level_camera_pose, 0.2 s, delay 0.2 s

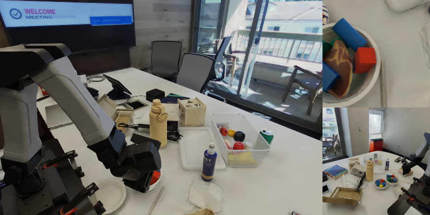R -63 506 395, 30 78 54, 89 -2 -46, 27. Camera 633, 0 46 89, 100 1 0
R484626349530578554589498454027

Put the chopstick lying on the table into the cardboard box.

R491628335534579552588494453027
